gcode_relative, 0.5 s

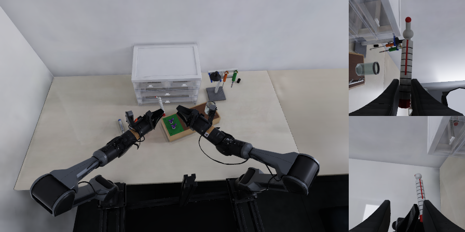R 258 -22 304, 68 73 2, 8 -4 -100, 34. L 267 62 276, 70 -71 -9, -3 -16 99, 12. Camera -159 30 990, 50 -3 -87, -5 -100 1

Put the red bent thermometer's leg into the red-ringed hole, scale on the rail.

T1 G91 G1 X0.0 Y0.0 Z0.0 A0.0 B0.0 C0.0 S33.0
T2 G91 G1 X-12.1 Y-15.1 Z10.5 A-4.7 B1.2 C-3.7 S6.2
